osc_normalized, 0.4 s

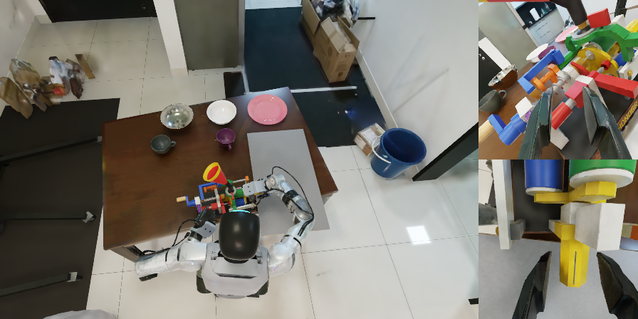R 346 -67 79, 11 41 -90, 92 29 25, 49. L 222 127 131, 93 -35 -2, -31 -80 -50, 30. Camera -181 -16 1235, 51 3 -86, 7 -100 0

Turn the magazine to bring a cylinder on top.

[0.001, 0.002, -0.023, 0.000, 0.000, 0.000, -0.23, 0.000, 0.000, 0.000, 0.000, 0.000, 0.000, 0.24]
